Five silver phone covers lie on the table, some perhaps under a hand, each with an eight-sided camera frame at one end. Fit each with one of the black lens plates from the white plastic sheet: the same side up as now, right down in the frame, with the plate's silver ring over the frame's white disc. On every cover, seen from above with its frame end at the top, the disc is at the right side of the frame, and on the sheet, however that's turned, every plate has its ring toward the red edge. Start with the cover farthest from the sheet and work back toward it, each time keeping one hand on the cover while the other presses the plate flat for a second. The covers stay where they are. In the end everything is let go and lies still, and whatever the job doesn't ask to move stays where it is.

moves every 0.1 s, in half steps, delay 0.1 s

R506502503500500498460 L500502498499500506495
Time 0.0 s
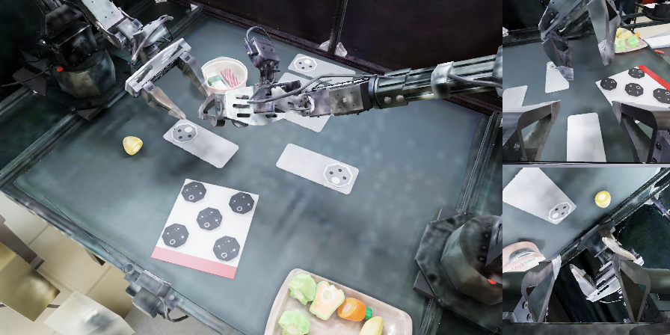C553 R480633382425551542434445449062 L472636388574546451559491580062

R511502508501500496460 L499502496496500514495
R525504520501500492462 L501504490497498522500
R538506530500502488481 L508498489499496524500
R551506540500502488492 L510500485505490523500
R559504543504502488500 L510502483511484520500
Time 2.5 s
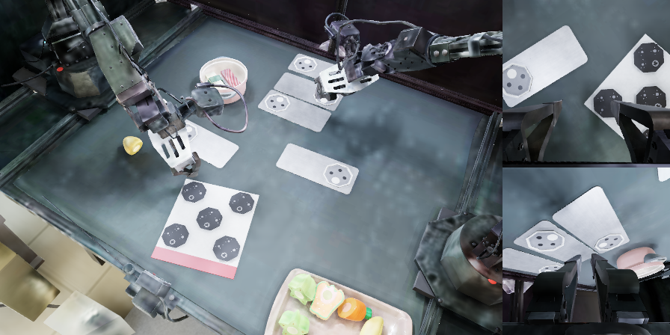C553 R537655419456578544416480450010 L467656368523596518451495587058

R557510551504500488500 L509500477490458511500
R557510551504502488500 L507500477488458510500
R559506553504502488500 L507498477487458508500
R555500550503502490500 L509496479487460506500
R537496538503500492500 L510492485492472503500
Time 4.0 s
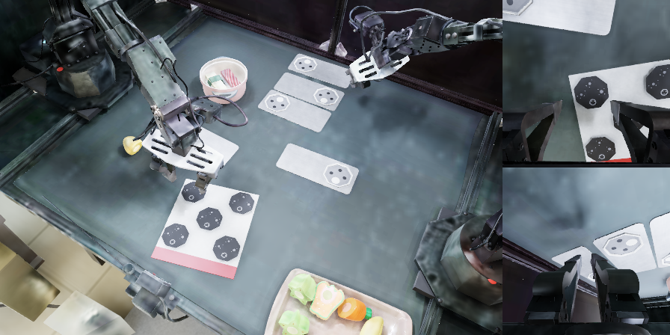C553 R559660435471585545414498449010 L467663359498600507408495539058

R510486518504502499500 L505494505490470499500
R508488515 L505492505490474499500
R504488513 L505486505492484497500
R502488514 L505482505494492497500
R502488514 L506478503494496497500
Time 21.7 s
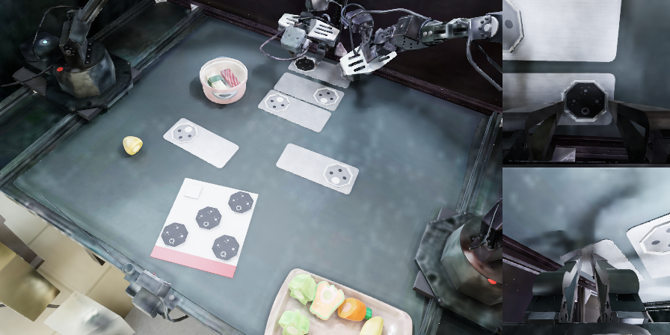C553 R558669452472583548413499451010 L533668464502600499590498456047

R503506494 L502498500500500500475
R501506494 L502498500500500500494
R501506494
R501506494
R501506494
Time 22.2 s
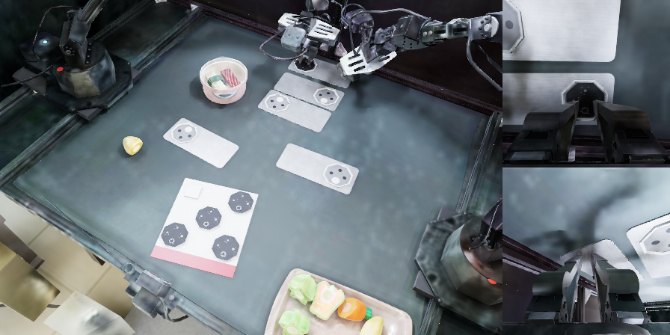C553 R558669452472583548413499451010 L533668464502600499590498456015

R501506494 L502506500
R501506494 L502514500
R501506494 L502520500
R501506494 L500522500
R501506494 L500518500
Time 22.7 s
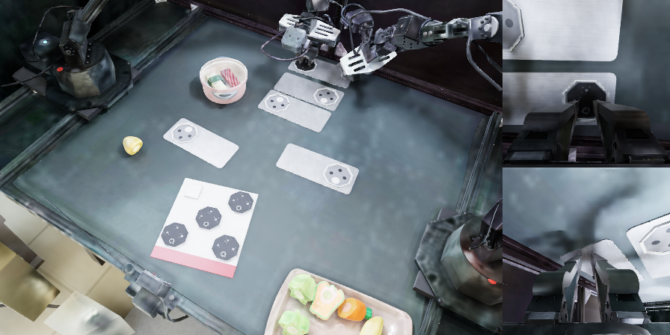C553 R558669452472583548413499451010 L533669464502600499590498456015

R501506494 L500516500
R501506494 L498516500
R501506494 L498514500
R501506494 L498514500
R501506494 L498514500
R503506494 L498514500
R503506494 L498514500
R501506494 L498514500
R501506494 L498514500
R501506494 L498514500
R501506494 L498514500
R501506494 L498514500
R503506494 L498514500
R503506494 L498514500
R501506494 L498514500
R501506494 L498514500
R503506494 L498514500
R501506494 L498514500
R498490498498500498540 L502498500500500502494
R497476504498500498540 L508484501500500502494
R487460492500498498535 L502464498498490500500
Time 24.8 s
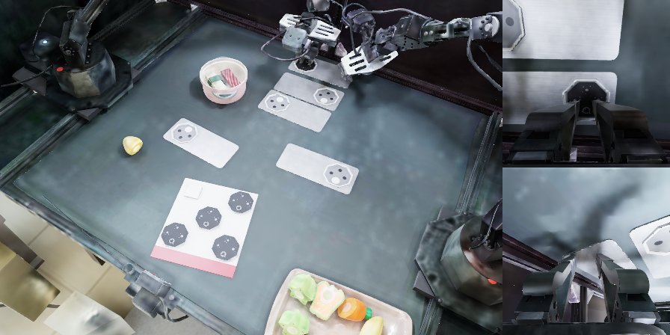C553 R559669452473583549412500452022 L533669464502600499590498456013

R474442484502496500516 L493450493494482499500
R461440464504496501505 L479448489490476497500
R449450444 L471440490491472493500
R453464445 L469454492493476493500
R452474441502500500500 L465466489493478493500
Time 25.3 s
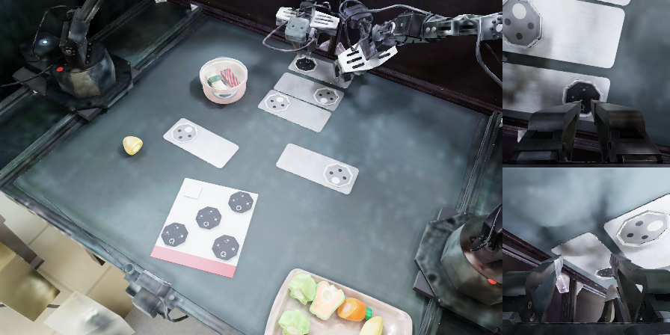C553 R555663445474585546412499452057 L530662462503600495596496471010

R452480437500506498500 L462474486493478495500
R449482432498506498500 L458476486493476495500
R457482449 L469480490495484495500
R457484449499502496500 L469480490495484495500
R458486441495510495500 L464482487495480495500
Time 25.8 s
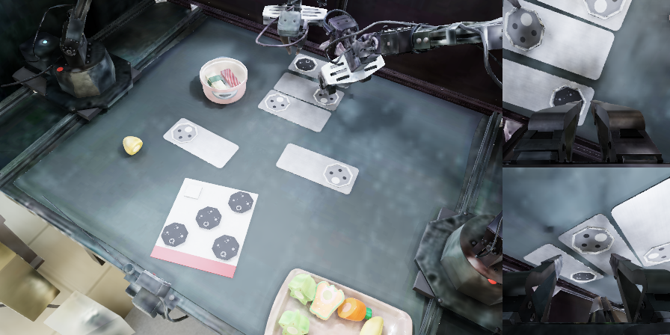C553 R546661432477586545410499456057 L523658460507599491599492487010

R449486432495510495500 L460482484493476493500
R457488449 L471484488495484495500
R461488450497502495500 L471484490495482495500
R462488444495510495500 L465486487495478495500
R451486432492512497500 L460484486493476493500
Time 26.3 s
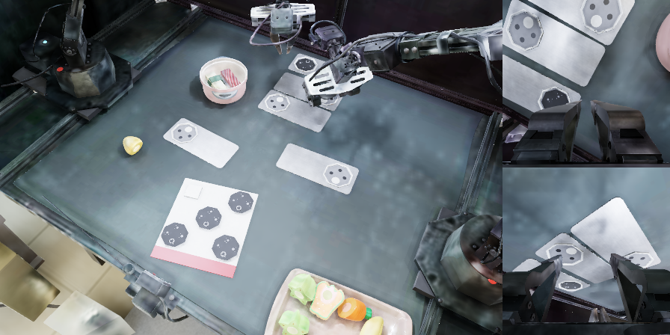C553 R538661420484589542406499465057 L517656457512599488599489503010

R459488448496504497500 L471488488495484495500
R461488450496504497500 L469488490495484495500
R462490444494508497500 L465490487495480493500
R453490433492510497500 L460486486495476493500
R459488450496504497500 L471490490497484495500
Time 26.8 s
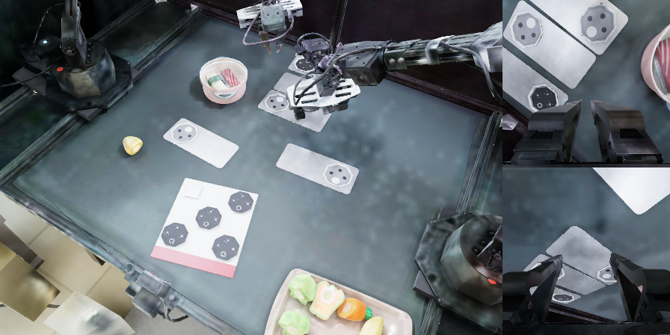C553 R530662407489593536403499474057 L510653455518597487597485519010

R458486452496506497500 L469492488495484495500
R455482449496510499500 L464494485495480493500
R444482439494512499500 L460490484495476491500
R452484453 L471494488497484495500
R454488455496506499500 L470496486495484495500
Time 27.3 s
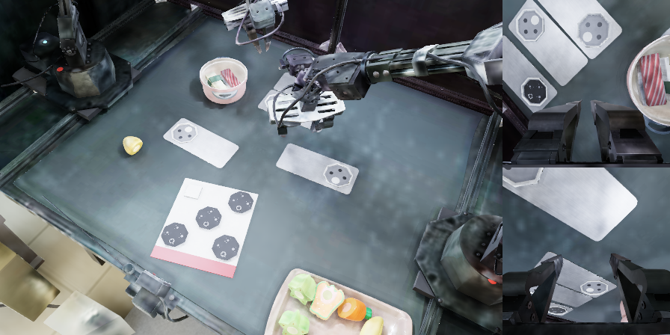C553 R522661394494595531402500482057 L504651453525596487592481534010

R453492449494510501500 L464496483495480495500
R447494436490512499500 L458494482495476493500
R456496451494506499500 L470498486497484495500
R456496451494506499500 L470498484497486495500
R453496447494510499500 L464498481497482495500
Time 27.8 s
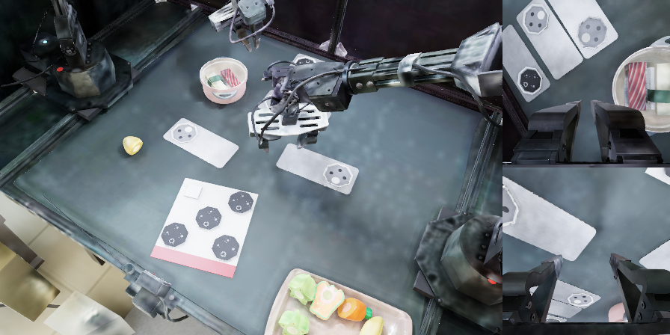C553 R514660383497597526401500490057 L498649452531594489585478548009

R447498434492512499500 L459496478497478493500
R457496447494506499500 L471500480499486496500
R459496450494506501500 L471502480499488496500
R455496445492510501500 L465502479499482496500
R449498436490512501500 L457500478497478493500
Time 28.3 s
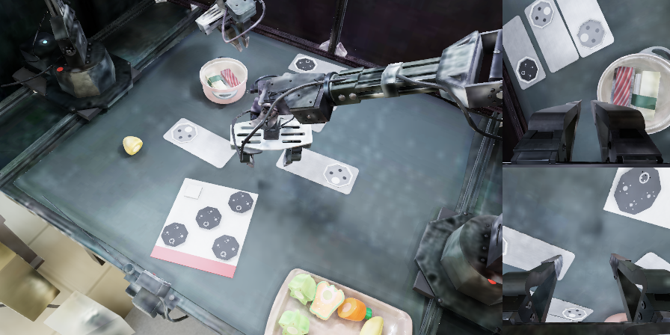C553 R506660372500598520400500499057 L491647449537592492575475561009

R445500432490512501500 L459500478499478492500
R452504441490512501500 L460502480499480494500
R460504454492510501500 L466504481499482494500
R470500469494508501500 L474506486501488496500
R477502475494508501500 L480508487501488496500
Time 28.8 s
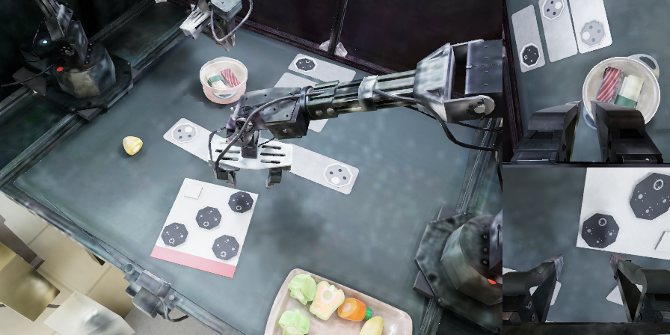C553 R498662360501599512400500509057 L484644446545589498561471574009

R479506477494508501500 L482510487500488498500
R479506479494508501500 L482510487500490498500
R482506481496508501500 L484510488502492498500
R484504484496506501500 L485510490502492500500
R486506486493508503500 L487510490502496500500
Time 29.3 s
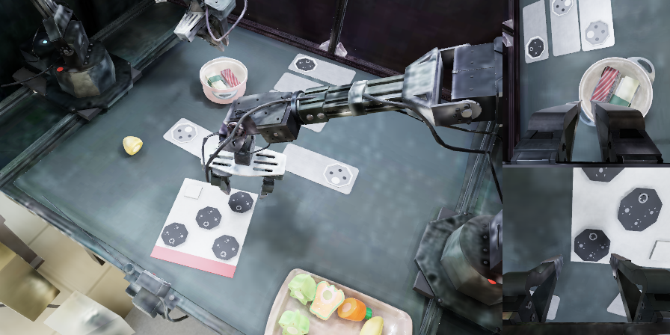C553 R495664356501600506401500517057 L481643445548588503551469581009

R486508488490514503500 L487512490500498500500
R489504494493512503500 L489512492
R492502501496508501500 L491514493
R493502505 L493516493
R493500503 L495514493
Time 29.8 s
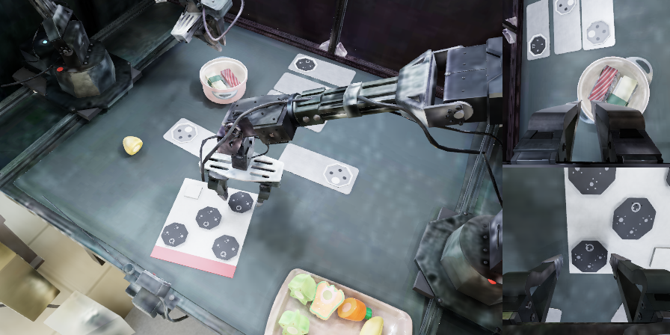C553 R494666354501600500403501523057 L480643445549587505548468582009

R493498503 L495514493
R493496503 L495514493
R493494503 L497512493
R493494503 L499510496
R493494503 L498508498
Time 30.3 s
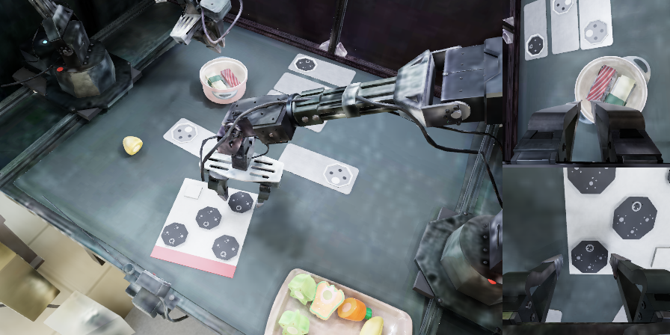C553 R494666354501600500403501524057 L479644444549587504549468581009

R495496503 L498506500
hold
hold
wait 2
R500506500
R498512498
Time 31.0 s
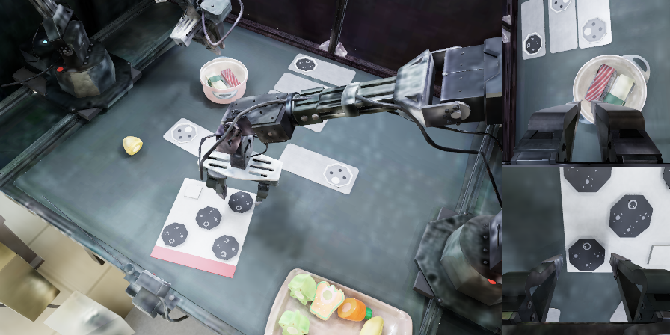C553 R493666354500600500403500524057 L479645444548587504549469581009

R498510498500502502500
R498512498
R500516498
R505514497
R508514497
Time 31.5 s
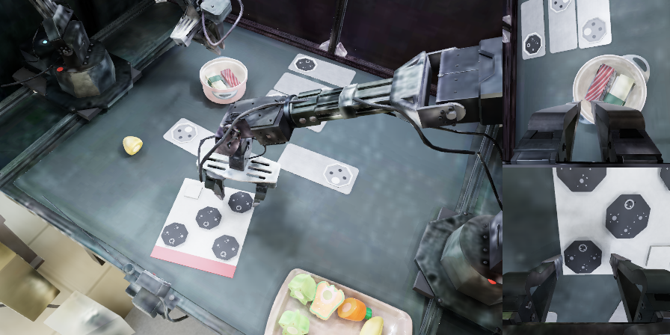C553 R492667355499600501403498525057 L479645444548588504549469581009

R509514495
R509512495
R509510495
R509508495
R509508495
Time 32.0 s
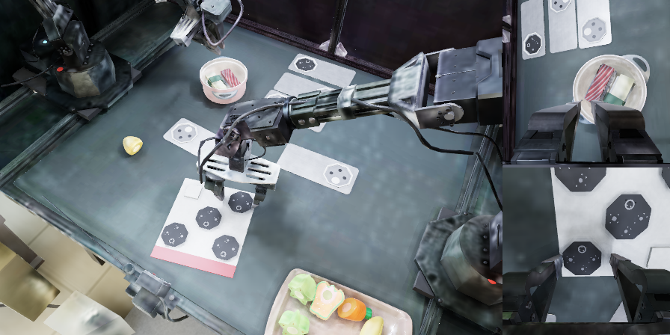C553 R492668355498600501403498525057 L479645444548588504549469581009

R509508495
R509506495
R507506497
R504504499
hold
hold
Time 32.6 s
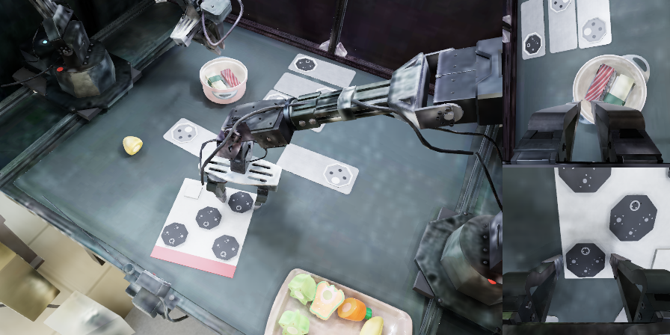C553 R493669354499600500403499525057 L479645444548588504549469581009

hold
R500500500500498500484
R500500498500498500484
R500500500500500500491
hold
hold
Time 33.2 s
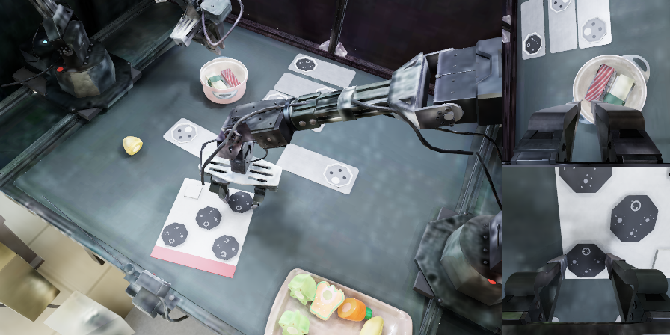C553 R493669354500600500403499525046 L479645444548588504549469581009

hold
R500498500500500500506
hold
R498484500
R498472500
R502456512
R503442523501502504500
R514442546501506506500
R527450566501508506500
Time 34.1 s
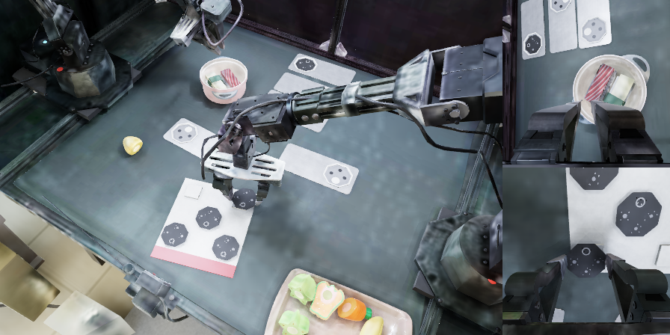C553 R495665355502600499403503525046 L479645444548588504549469581009

R525464562501508506500
R531474563503506505500
R538482562
R543486567502504502500
R531486553501506504500
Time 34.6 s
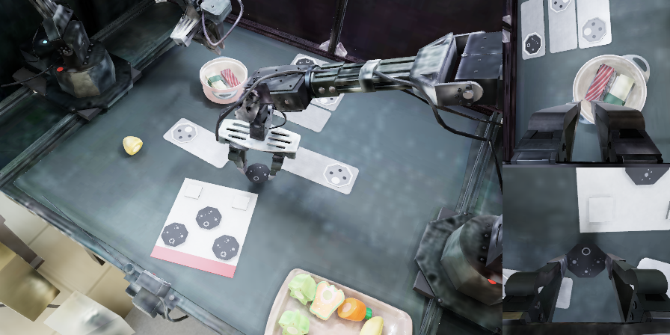C553 R502662368501600499404501528046 L479645444548588504549469581009

R533486555501506504500
R536484560
R541486566502504502500
R533486555504506503500
R533486553504506503500 L506502501500496502500
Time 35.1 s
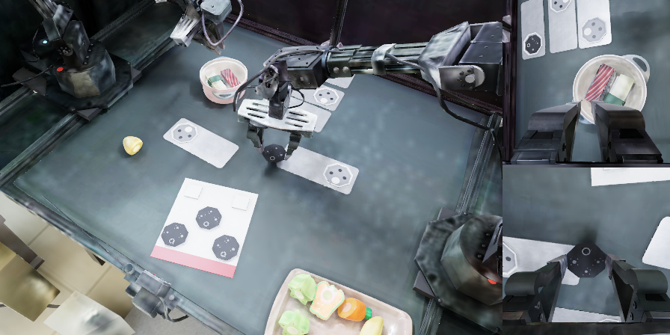C553 R511661381501600499405501532046 L479645444548588504549469581009

R532486559 L514500502498492502500
R540486570502504502500 L520498501496492499500
R530486559502506502500 L518494501496494497500
R528488559502506502500 L532496503494490499500
R527492563 L548498505492484499500
